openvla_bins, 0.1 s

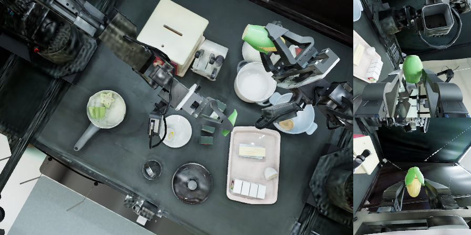R 168 -146 427, -76 -65 -6, 4 4 -100, 44. L 104 16 483, 77 63 8, -4 17 -98, 29. Camera 717, 0 -12 -99

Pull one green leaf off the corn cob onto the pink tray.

143 120 129 124 128 142 0 140 128 130 134 123 120 0
